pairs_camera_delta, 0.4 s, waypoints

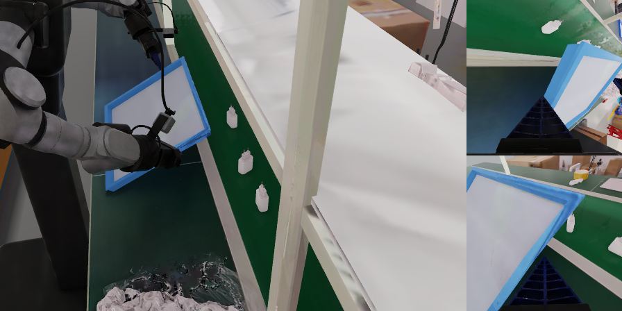R -149 -7 1220, 43 -8 90, 84 39 -37, 0. L -260 -313 1627, 52 86 -2, 11 -9 -99, 0. Camera 843, 1 -82 -58

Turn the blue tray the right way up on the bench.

R: position x=+10 y=+4 z=+19 rotation rx=+1.4 ry=-1.1 rz=+0.3 | L: position x=+12 y=+19 z=+6 rotation rx=-1.0 ry=+0.7 rz=+0.4
